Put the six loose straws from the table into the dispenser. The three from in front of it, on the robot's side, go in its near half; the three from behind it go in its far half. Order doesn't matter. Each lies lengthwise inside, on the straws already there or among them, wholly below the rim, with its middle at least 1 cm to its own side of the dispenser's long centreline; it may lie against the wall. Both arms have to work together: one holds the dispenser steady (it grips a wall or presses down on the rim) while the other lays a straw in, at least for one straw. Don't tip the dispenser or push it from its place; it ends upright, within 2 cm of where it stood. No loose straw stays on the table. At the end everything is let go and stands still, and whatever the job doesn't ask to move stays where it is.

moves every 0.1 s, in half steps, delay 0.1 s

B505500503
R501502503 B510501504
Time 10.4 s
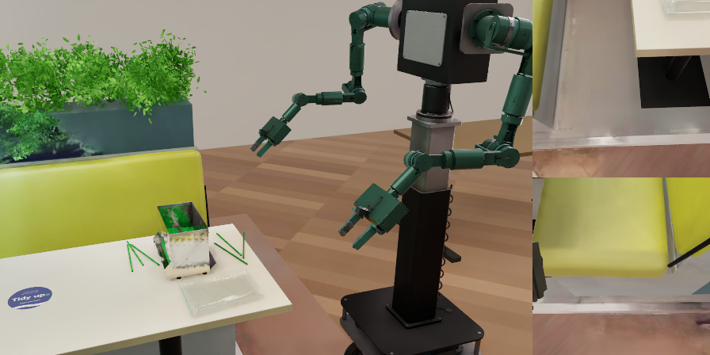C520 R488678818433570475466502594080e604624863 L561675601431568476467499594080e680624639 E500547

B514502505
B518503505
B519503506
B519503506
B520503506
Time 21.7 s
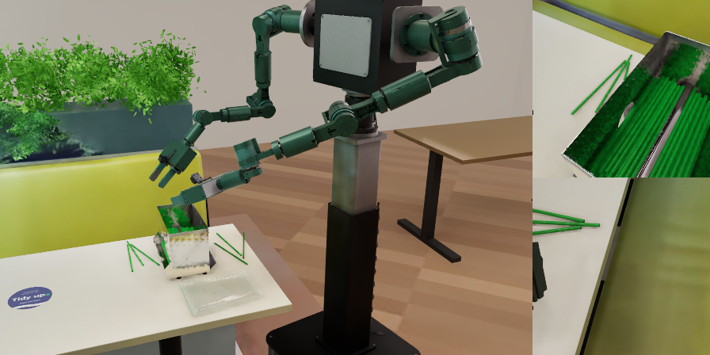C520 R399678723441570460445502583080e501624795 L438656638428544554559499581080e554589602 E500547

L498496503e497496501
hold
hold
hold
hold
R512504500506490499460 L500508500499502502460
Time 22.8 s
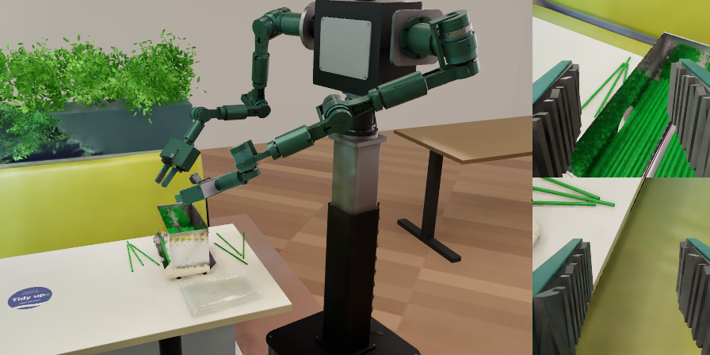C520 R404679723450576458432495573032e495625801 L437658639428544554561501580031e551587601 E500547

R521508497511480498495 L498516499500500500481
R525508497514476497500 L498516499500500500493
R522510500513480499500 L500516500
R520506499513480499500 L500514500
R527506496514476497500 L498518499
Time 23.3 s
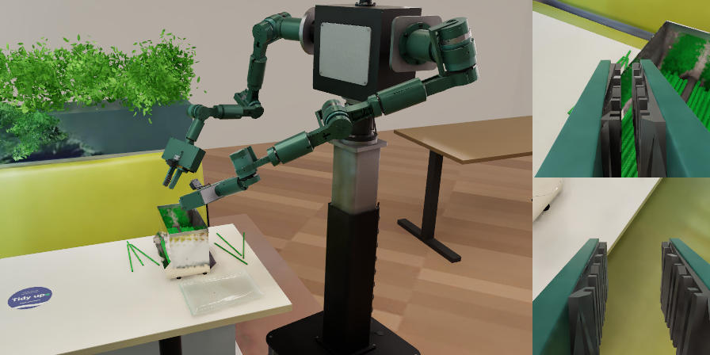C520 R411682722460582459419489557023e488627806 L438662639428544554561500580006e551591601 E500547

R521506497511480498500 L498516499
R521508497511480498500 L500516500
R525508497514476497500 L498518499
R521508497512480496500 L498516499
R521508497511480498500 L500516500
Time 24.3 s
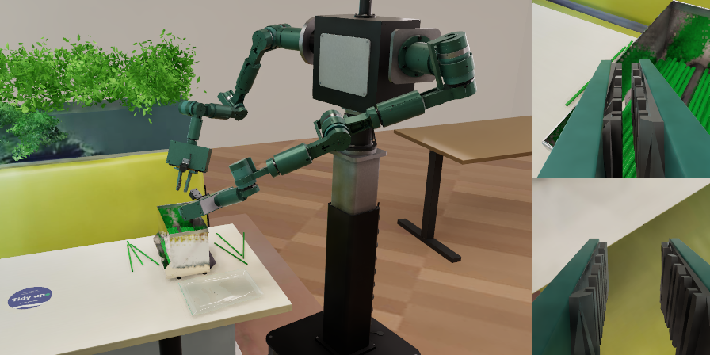C520 R424685721480592467403485517022e471630806 L437670638428544554561500580005e550599601 E500547

R521506497511480498500 L500516500e499514490
R524508496514476497500 L498518499
R521508497511480498500 L497516498
R521506497511480498500 L498516499
R524506496514476497500 L501516498
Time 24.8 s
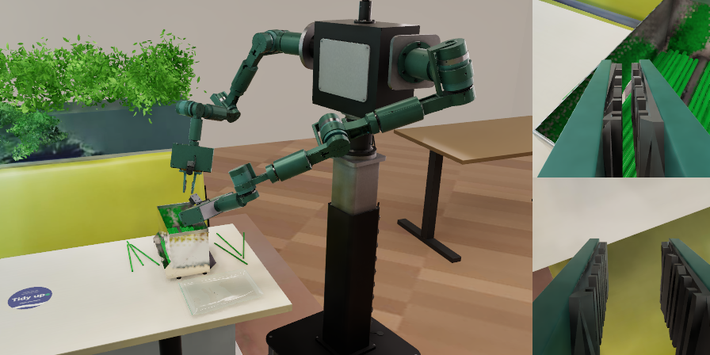C520 R430687720488596475401486496022e464631802 L437674638429544554561500579005e550603600 E500547

R519506496511480498500 L500516500
R518504498511482498500 L498514499
R518506498511482498500 L498514499
R517504496508484498500 L500514500
R516506498508486498500 L500512500
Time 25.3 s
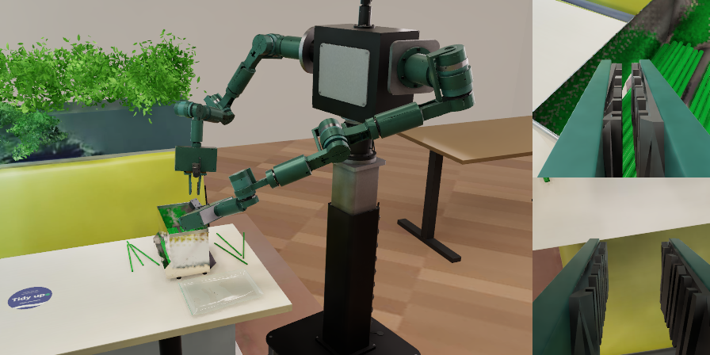C520 R435688720494598483403490477022e459632797 L436678638428544554561500580005e550607600 E500547

R514504497508486498500 L498510499
R512504496507488500500 L498510499
R511504498506490499500 L500510500
R510504499506490499500 L500508500
R510504499506490499500 L500508500
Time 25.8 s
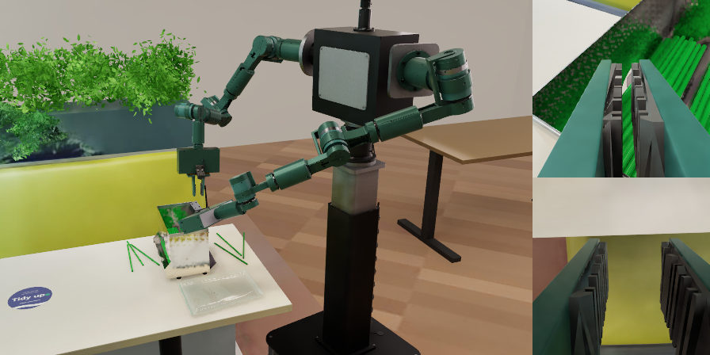C520 R439689720496599490406493465022e456633792 L436680638428544554560500580005e550609600 E500547

R510502499506492499500 L500506500e504508493
R506502499503494499500 L500506500
R507502497503494499500 L499506497
R508502498506492499500 L500506500
R508502498506492499500 L500506500
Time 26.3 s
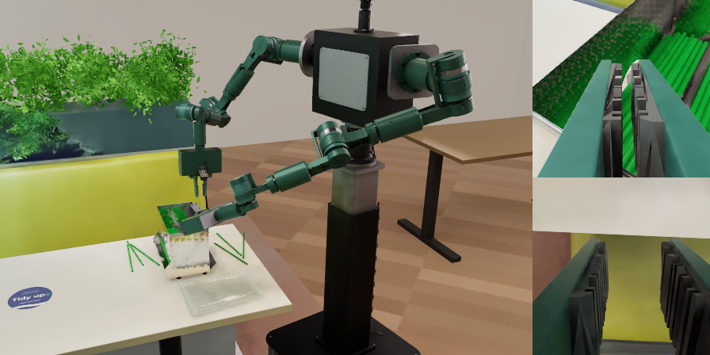C520 R441689720498600494409496459022e455633790 L436682638428544554560500580005e550611600 E500547

R508504498503492499500 L500506500
R508504498503492499500 L498506499
R507504500506492499500 L498508499
R508504498506492499500 L499508497
R508502498506492499500 L500506500e504508493
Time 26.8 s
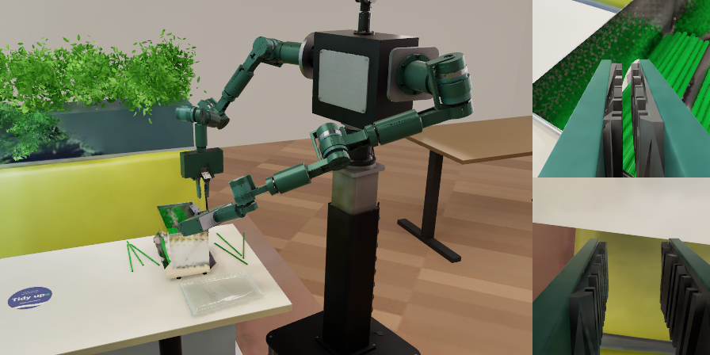C520 R443690719499600498412498452022e454634787 L436682638428544554561500579005e550612600 E500547

R506502499 L500506500
L499504497
hold
hold
hold
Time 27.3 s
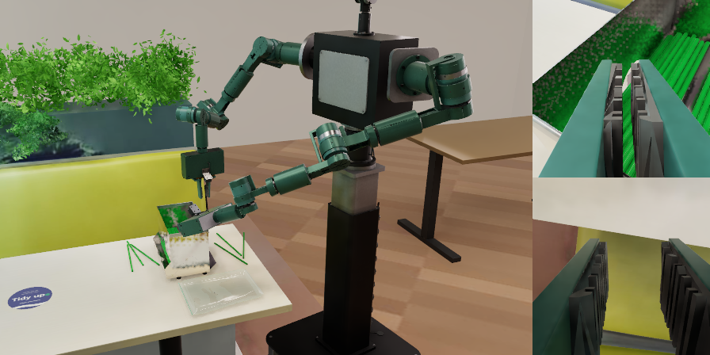C520 R444690719500600500414500450022e454634785 L436682638428544554561500580005e550613600 E500547

hold
L501504498
L501504498
L500504500
L498504499
L499504497
hold
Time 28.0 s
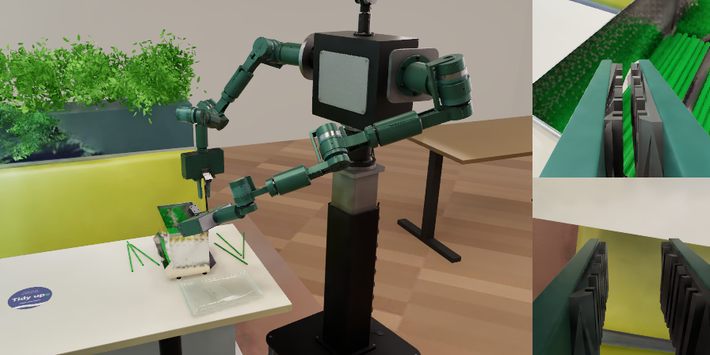C520 R444691720500600500414500450022e454635785 L435683638428543555561500580005e550613600 E500547

hold
hold
R513528480e515512488
R545596438498502499500e552536457
R578644412e581548434
R578618431500496500500e570538443
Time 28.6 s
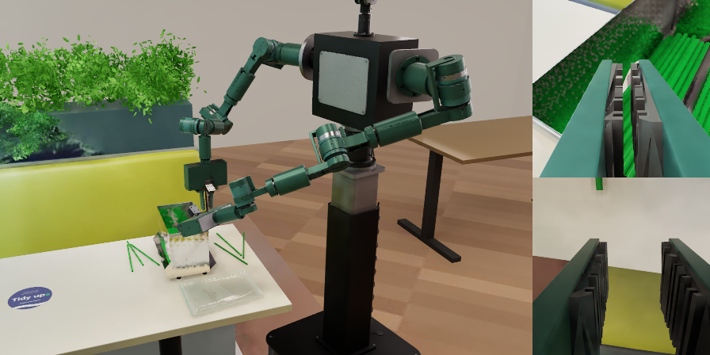C520 R449704711499600499413499451022e459638780 L435683638428543555561500579005e550614600 E500547

R540550468e533516471
R507508493
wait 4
R501504498
R502508497
R504508498
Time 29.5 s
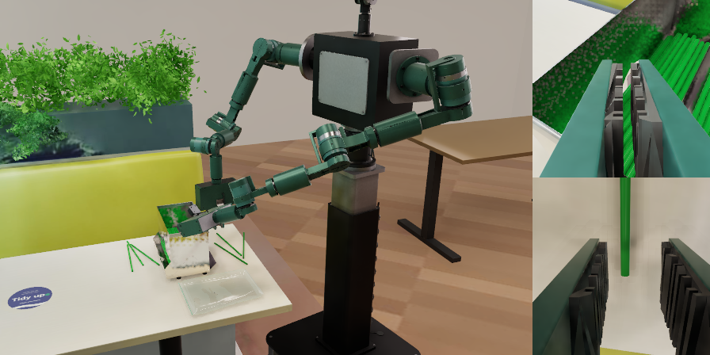C520 R458715705500600499414500449022e468643774 L435683638428543555561500579005e550614600 E500547

R505508496
R503508495
R502508497502502501500
R504508498
R505508496
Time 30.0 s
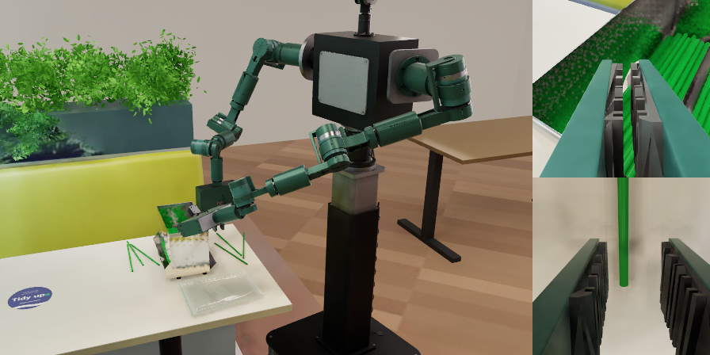C520 R458717704499600500414499450022e469643773 L435683638428543555561500579005e550614600 E500547

R505508496
R504508498
R501508498
R500510500
R500510500
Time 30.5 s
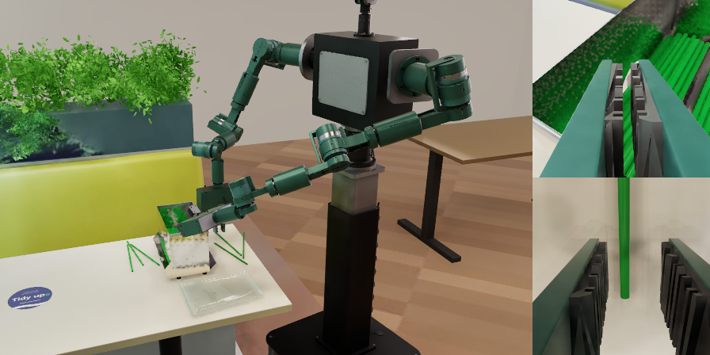C520 R459718703499600500413499450022e469643772 L435683638428543555561500579005e550614600 E500547

R498508499
R501506498
R501506498
R500506500
R500506500
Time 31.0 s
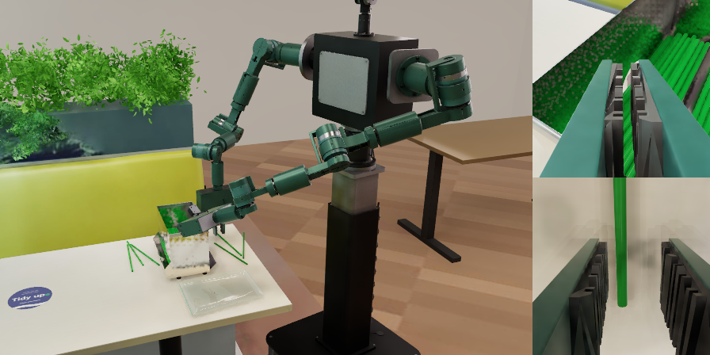C520 R458720703499600500413499450022e470643772 L435683638428543555561500579005e550614600 E500547

R500504500
R500504500
R500506500
R500506500
R500506500
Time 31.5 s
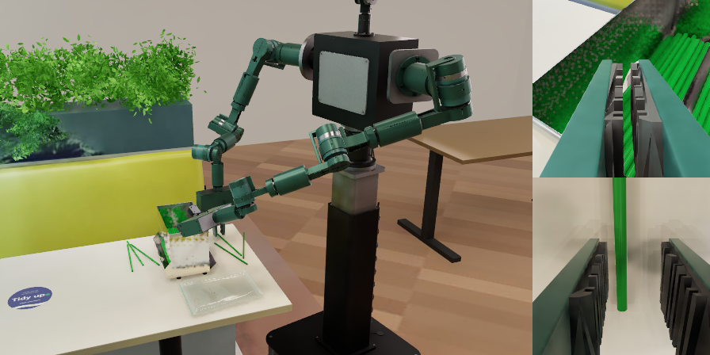C520 R458721703499600500413499450022e470644772 L435683638428543555561500579005e550614600 E500547

R500506500
R500506500
R500506500
R500506500
R501506498
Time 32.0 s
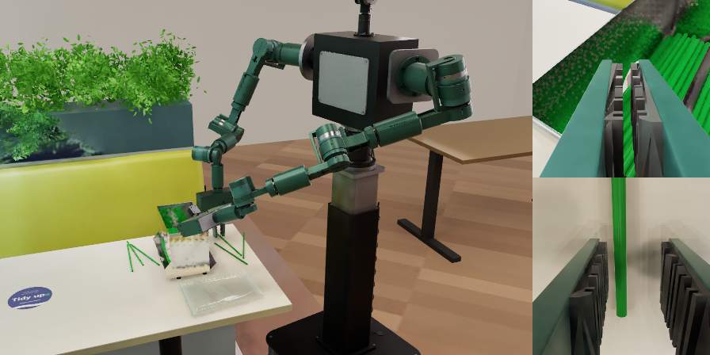C520 R458722703499600500413499450022e470644772 L435683638428543555561500579005e550614600 E500547

R501506498
R500500500
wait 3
R500500500500500500495
R500500500500500500495
R500500500500500500492
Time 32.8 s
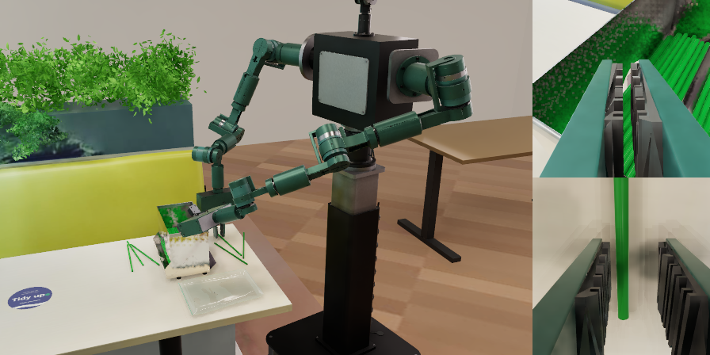C520 R459723703499600500413499450019e471644772 L435683638428543555561500579005e550614600 E500547

R498500499500500500492
R498502499500500500493
R499500497500500500494
R499500497500500500495
R500502500500500500495
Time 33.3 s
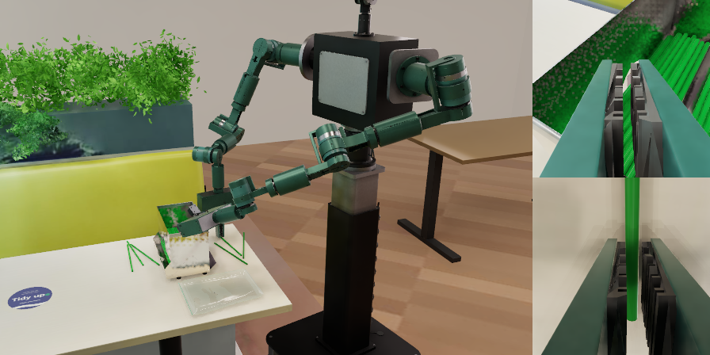C520 R459723703500600500414500450006e471644772 L435683638428543555561500579005e550614600 E500547

R500500500500500500495
R498500499499500502495
hold
hold
R503454502500504500506
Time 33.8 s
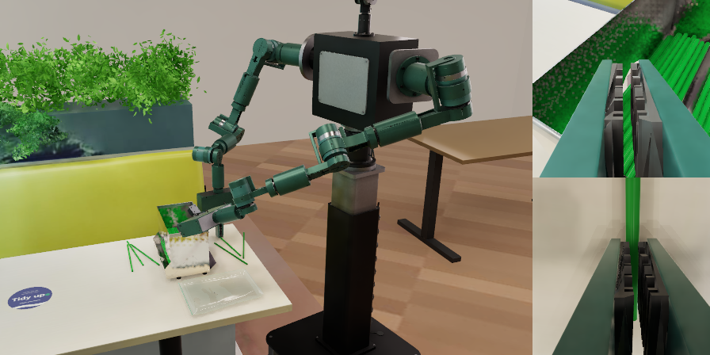C520 R459723703499600500414499450005e470644772 L435683638428543555561500579005e550614600 E500547

R508408503500508500500
R494398494500508500500
R478400486500506500500
R461404475499506502500
R450410467499508502500
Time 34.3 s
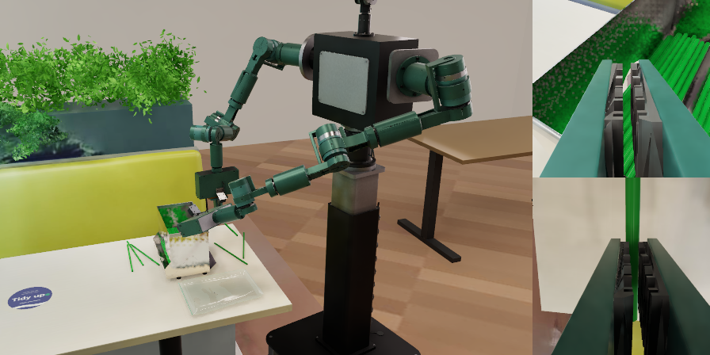C520 R457700702500600501411500455005e465640768 L435683638428543555561500579005e550614600 E500547

R443414463500508500500
R440416461500508500500
R437422454499508502500
R437426450497508501500
R437432443498508499500
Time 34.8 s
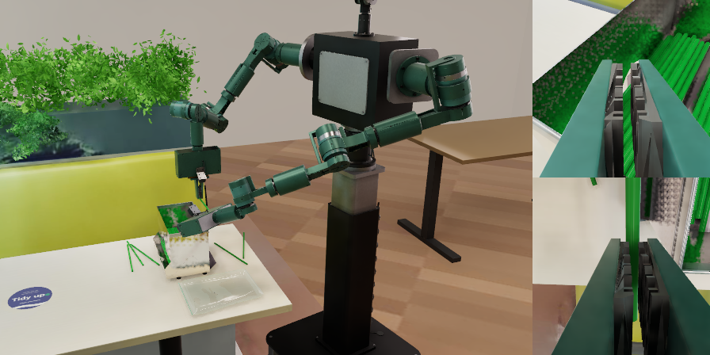C520 R442679692499600500407499462005e455628755 L435683638428543555561500579005e550614600 E500547

R433436438500508500500
R461462461
R490488486
hold
hold
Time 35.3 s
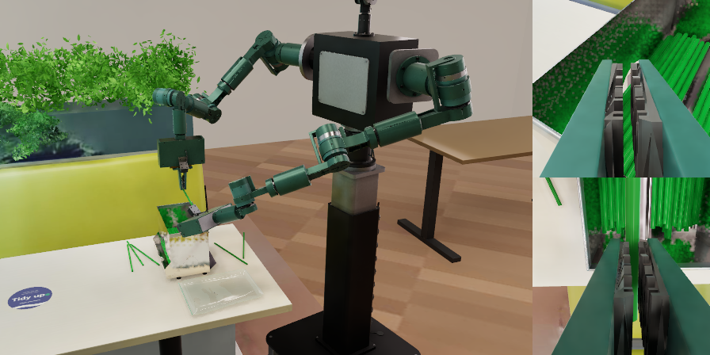C520 R431668683499600500406499466005e451618745 L435683638428543555561500579005e550614600 E500547

hold
R502518494e504508500
R505566484e519520500
R510616480498500499500e532536502
R517642485e538542503
R520634494e537536502
R517590499e526524500
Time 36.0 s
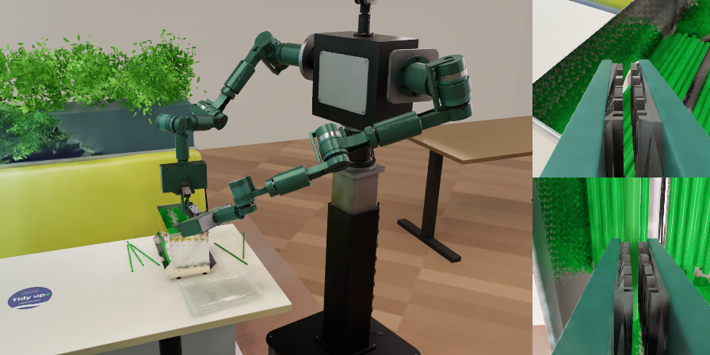C520 R433692679500600499406499467005e456623745 L435683638428543555561500579005e550614600 E500547

R509536501e512510500
R503508499
hold
hold
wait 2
R500500500500498500514
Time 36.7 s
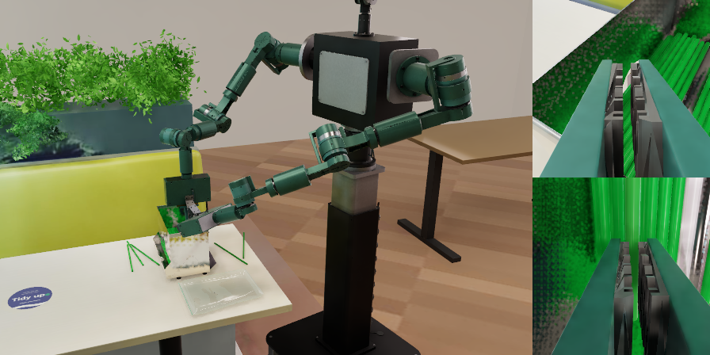C520 R435701680500600500406500466005e459626745 L435683638428543555561500579005e550614600 E500547

R500500500500498500508
hold
hold
hold
hold
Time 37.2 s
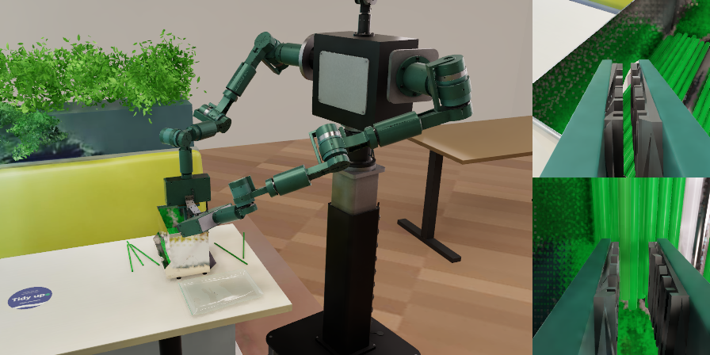C520 R435701680500600500406500466013e459626745 L435683638428543555561500579005e550614600 E500547

hold
R499454497
R500410500
R497394498
R498394499
R526410505500518500510
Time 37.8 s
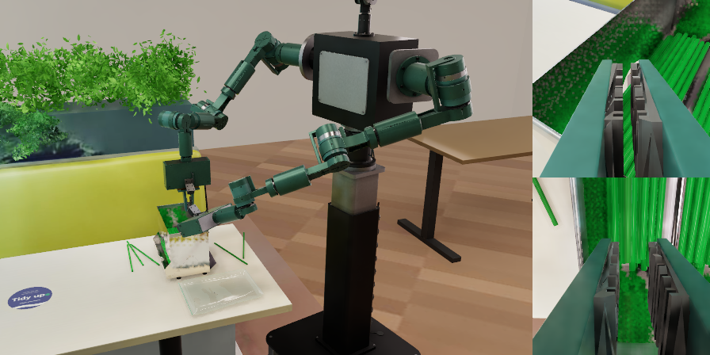C520 R436683680500600500406500465013e457623744 L435683638428543555561500579005e550614600 E500547

R552428515499534502510
R564446520500536500500
R565456518500536500500
R537478510500520500500
R511496502
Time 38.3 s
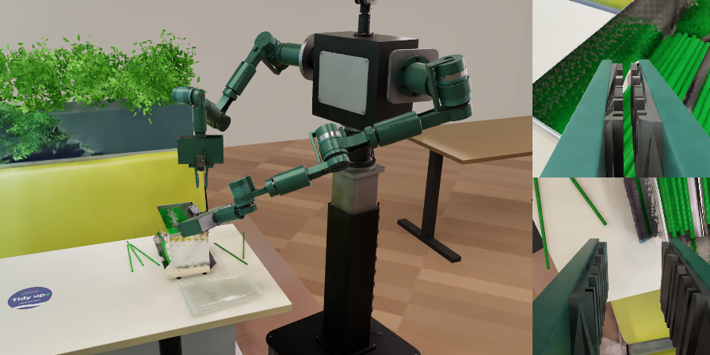C520 R448666683499600499400499493023e459625743 L435683638428543555561500579005e550614600 E500547

hold
hold
R509528501502502501500e510514507
R536594511e536548528
R574664529503504502500e568582561
R613700547e594596583
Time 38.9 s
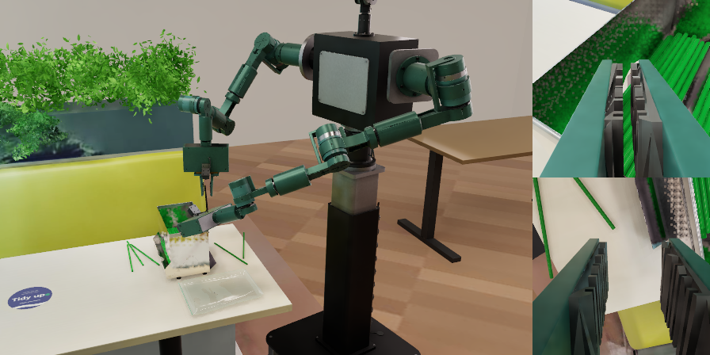C520 R454679685498600500400498496023e465631747 L435683638428543555561500579005e550614600 E500547

R634692558501502498500e605588592
R631654559498502496500e594566587
R593594544e562538559
R539536518e525514524
R506506502
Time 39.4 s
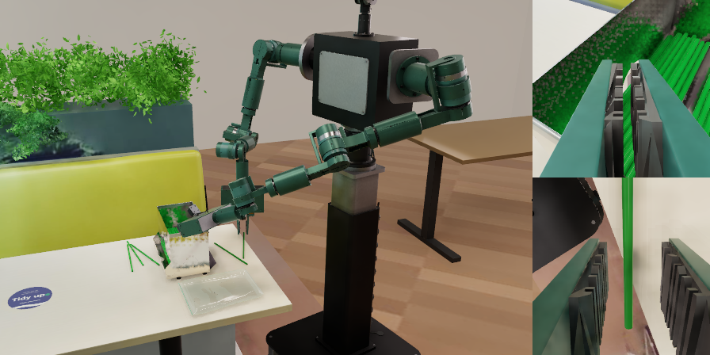C520 R481717697500600500400500497023e485648766 L435683638428543555561500579005e550614600 E500547

hold
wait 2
R500506500
R500510500
R498508499500498500500
R500508500
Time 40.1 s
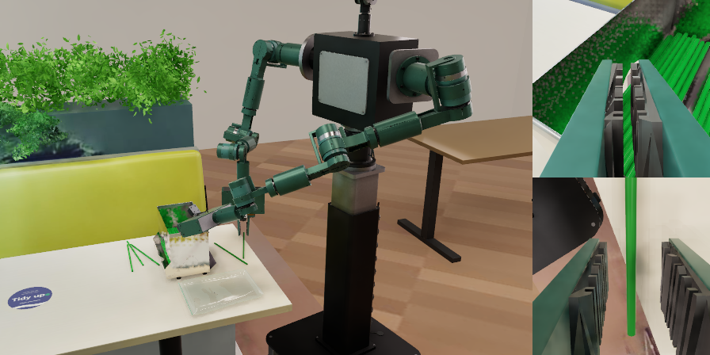C520 R481718697499600500400499497023e486648766 L435683638428543555561500579005e550614600 E500547

R500506500
R500506500
R498508499
R499510497
R500510500501498498500
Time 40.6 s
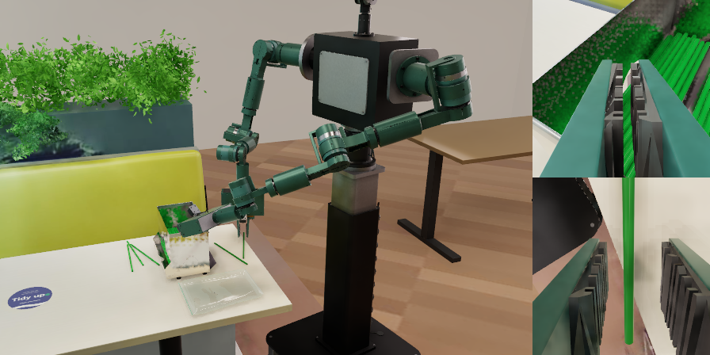C520 R481719697499600499400499497023e486648766 L435683638428543555561500579005e550614600 E500547

R500506500
R501506498
R500508500
R500510500
R500508500
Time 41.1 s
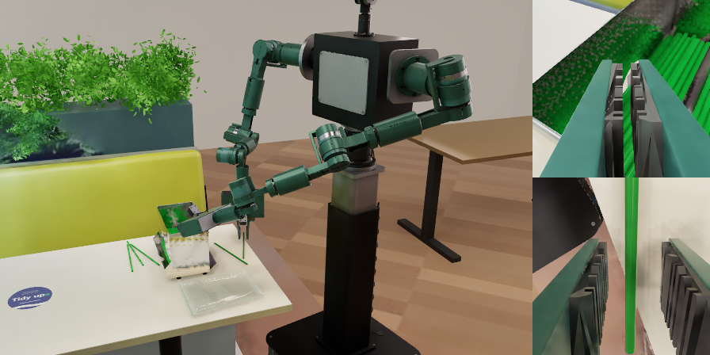C520 R481721697500600500400500496023e486648766 L435683638428543555561500579005e550614600 E500547

R500506500
R500506500
R498506499
R500504500
R501504498
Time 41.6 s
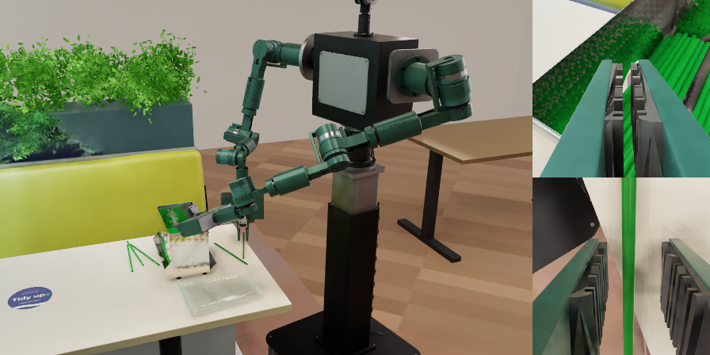C520 R481723697500600500400500496023e486648766 L435683638428543555561500579005e550614600 E500547

R500500500
R500500500
R500500500
R500498500
hold
R500500500500500500495
R500500500500500500495
R500500500500500500492
R500500500500500500492
R500500500500500500493
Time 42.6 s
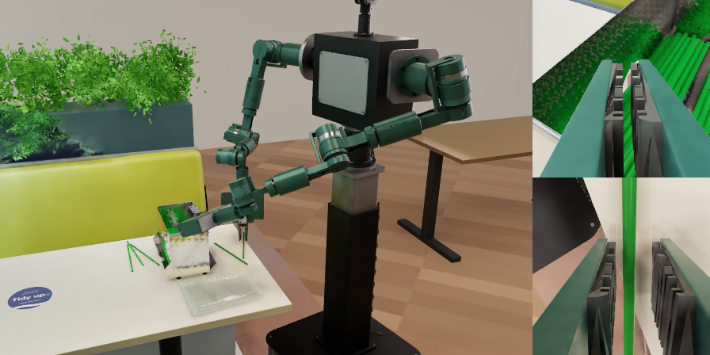C520 R481723697500600500400500496014e486648766 L435683638428543555561500579005e550614600 E500547

R500500500500500500494
R500502500500500500495
R500502500500500500495
R501500498500500500495
hold
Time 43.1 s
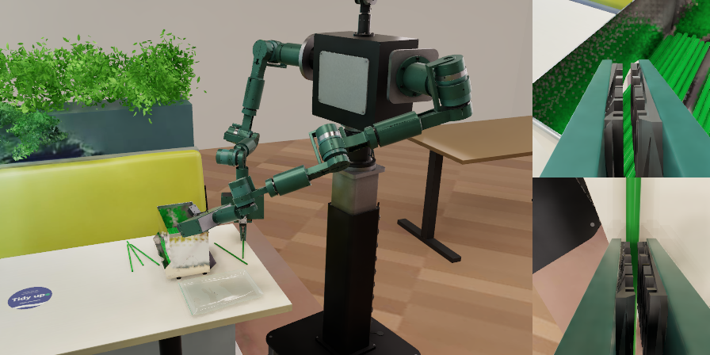C520 R481723697500600500400500496004e485648766 L435683638428543555561500579005e550614600 E500547

hold
R472470489500494500506
R445438479500490500500
R432426473499490502500
R435426475500488500500
R436424478500488500500
R436422480500488500500
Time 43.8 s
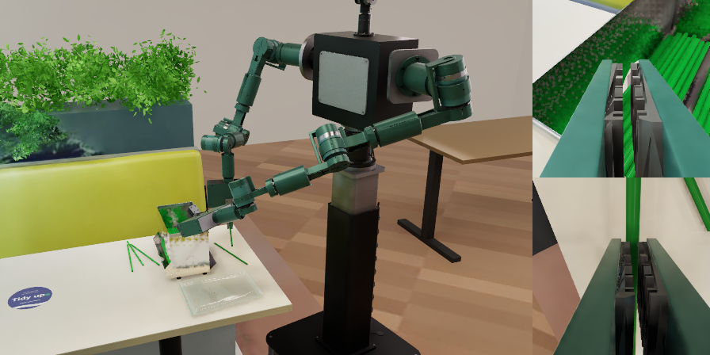C520 R468707692500600501401500486004e475642760 L435683638428543555561500579005e550614600 E500547

R439420484500488500500
R440416485499490502500
R440418483499490502500
R440420478500488500500
R439426470500488500500
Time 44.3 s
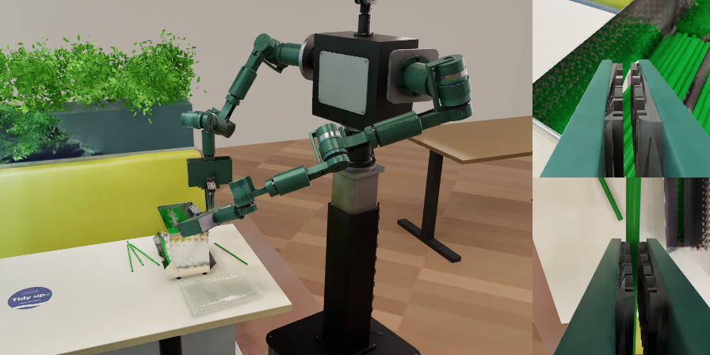C520 R452685688500600500403500475004e462632752 L435683638428543555561500579005e550614600 E500547

R437430461500488500500
R439436451500488500500
R440442442499490502500
R465466463
R490488489
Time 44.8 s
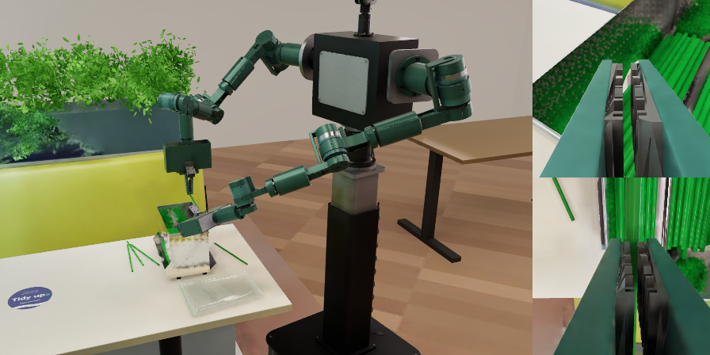C520 R436669677499600500406500466004e453617741 L435683638428543555561500579005e550614600 E500547

hold
hold
R500520493e504504498
R500566481499500497500e516514494
R504614472e530526491
R510640478e537532491
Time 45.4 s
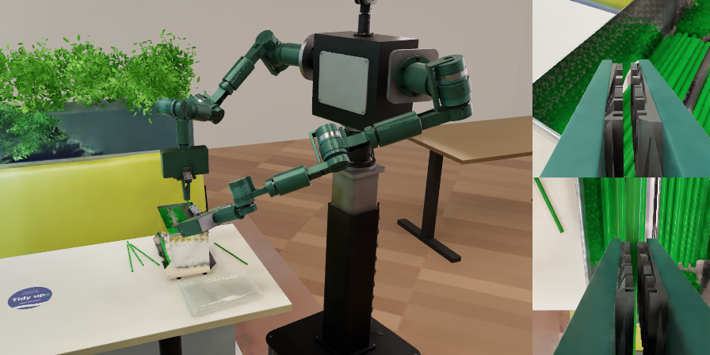C520 R435678674500600500406500466004e454617739 L435683638428543555561500579005e550614600 E500547

R515632488499500502500e537530495
R514590497e524522499
R508536498e511508498
R503506499
hold
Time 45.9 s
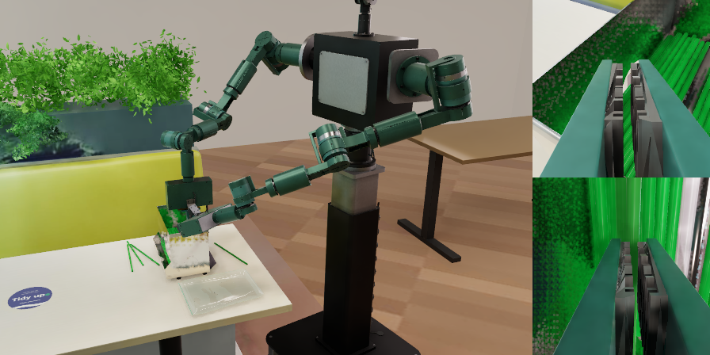C520 R438701672500600500406500466004e461622738 L435683638428543555561500579005e550614600 E500547

hold
hold
hold
R498502499500500500514
R498502499500500500508
hold
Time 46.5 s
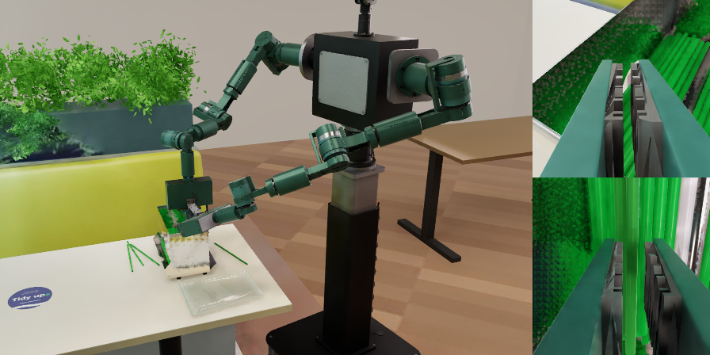C520 R438701672500600500406500466012e461622738 L435683638428543555561500579005e550614600 E500547

hold
hold
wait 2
R501454498
R501410498
R499394497
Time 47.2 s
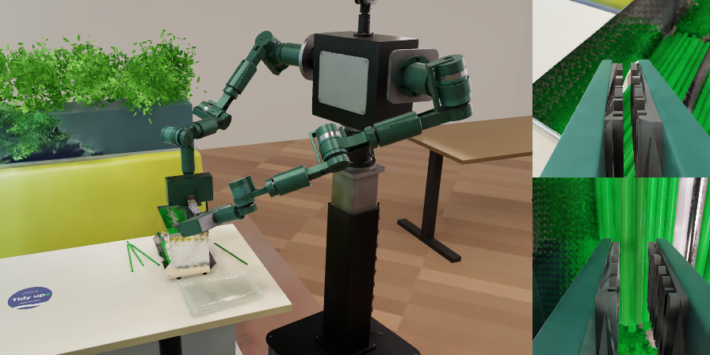C520 R438694672500600500406500466012e460621738 L435683638428543555561500579005e550614600 E500547

R499396502
R529410507499492502510
R558424514498484503510
R570442521498482506500
R570452521498482506500
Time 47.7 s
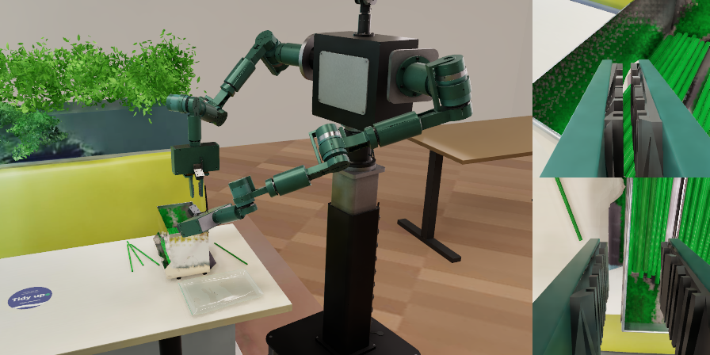C520 R446669674498600498409497459022e457618738 L435683638428543555561500579005e550614600 E500547

R571454520498482503500
R572454518498482503500
R571454520498484506500
R572454518497484505500
R572454518497482505500
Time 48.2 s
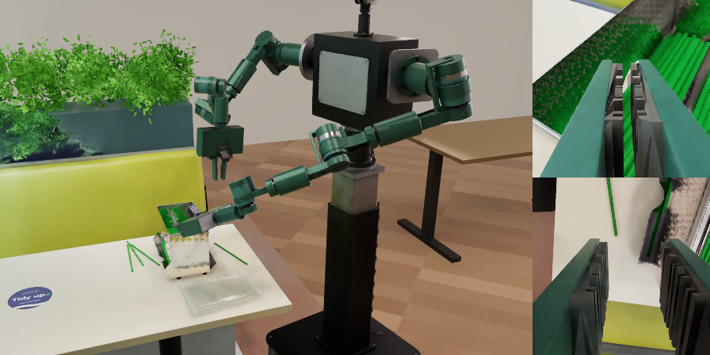C520 R464657679493600495417492446022e460621738 L435683638428543555561500579005e550614600 E500547

R570452517497482505500
R541472510499490502500
R511494502
hold
hold
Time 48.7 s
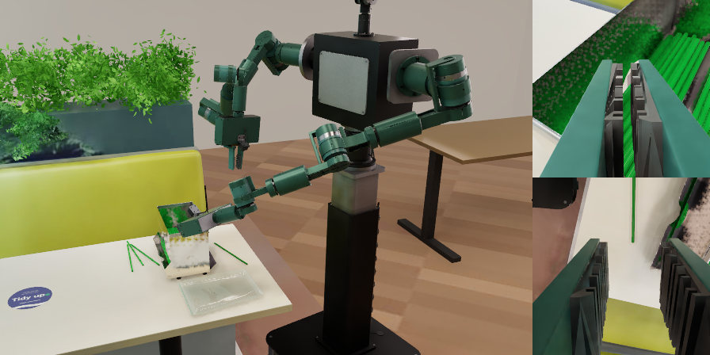C520 R476649682492599493423489438022e463621735 L435683638428543555561500579005e550614600 E500547

hold
R500508496e502504501
R497530486e503512509
R495560475498502496500e506524520
R491588470498504496500e509534530
R485612471497504498500e512540536
R482632476e515542543
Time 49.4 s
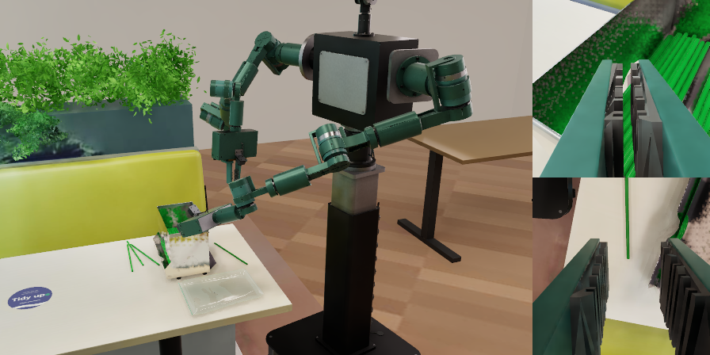C520 R474664676493599491421489440022e465625739 L435683638428543555561500579005e550614600 E500547

R479644489499502502500e517542547
R478648500500502504500e519542548
R480646513498500506500e519538548
R483634522498496506500e518534545
R485614526501496506500e517526537
